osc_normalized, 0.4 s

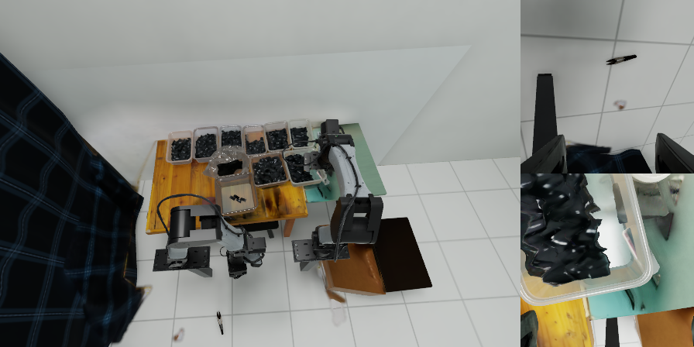R 281 -289 625, 25 -3 -97, -11 -99 1, 97. L -41 71 393, -32 15 -93, -94 -17 30, 56. Camera -178 -47 1428, 49 -1 -87, -6 -100 -2

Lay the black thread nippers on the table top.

[0.002, -0.012, -0.003, -0.002, -0.004, -0.002, -1.00, -0.213, 0.131, -0.452, -0.177, 0.126, -0.516, -0.13]
